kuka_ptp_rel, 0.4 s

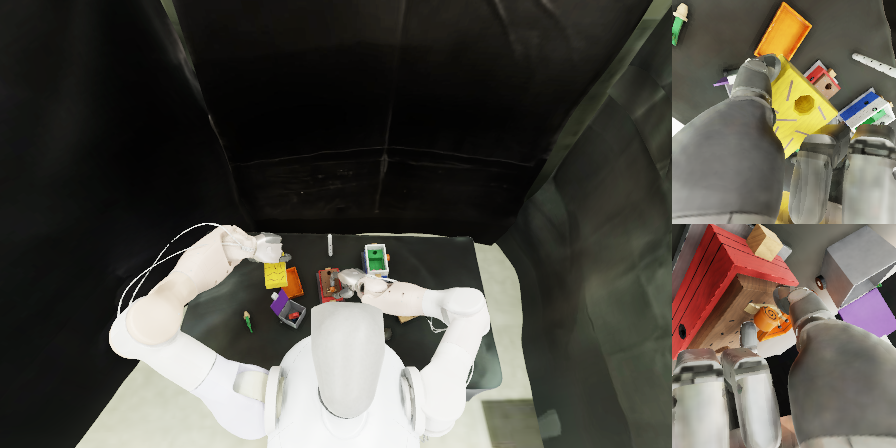R joints 83 -34 -26 94 -74 -16 -20, 437 25 65, -7 49 -87, -99 -12 1, 33, tips -47 -76 200, -43 -116 198, -22 -78 97, -3 -80 91, 16 -85 80. L joints 159 -46 -75 103 -121 -31 32, 461 231 308, 48 8 -87, 17 -99 0, 64, tips -52 62 198, -52 141 199, -25 78 97, -3 80 93, 15 86 83. Camera -113 10 1352, 56 0 -83, 0 -100 -1

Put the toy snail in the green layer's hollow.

R: PTP_REL {A1 -0.08, A2 0.89, A3 -0.06, A4 -0.47, A5 0.13, A6 -0.07, A7 -0.14}
R: GRIP(13.1)
R: SET_thumb({thumb_x 4.9, thumb_y -8.5, thumb_z -3.3})
R: SET_index({index_x 3.1, index_y 8.8, index_z -3.2})
L: GRIP(20.6)
